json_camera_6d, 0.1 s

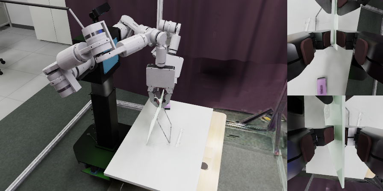R 99 63 1500, 3 77 63, 98 12 -19, 14. L 107 23 1560, -23 97 12, -97 -23 3, 14. Camera 1131, 0 -83 -56
{"right": {"position": [0.099, 0.063, 1.500], "rotation": [0.220, -0.622, 0.751, 0.975, 0.119, -0.187], "gripper": 0.014}, "left": {"position": [0.107, 0.023, 1.560], "rotation": [-0.057, 0.109, -0.992, -0.973, -0.231, 0.031], "gripper": 0.014}}

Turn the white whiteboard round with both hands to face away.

{"right": {"position": [0.091, 0.061, 1.499], "rotation": [0.215, -0.617, 0.757, 0.976, 0.104, -0.192], "gripper": 0.013}, "left": {"position": [0.099, 0.020, 1.559], "rotation": [-0.083, 0.120, -0.989, -0.974, -0.222, 0.055], "gripper": 0.013}}
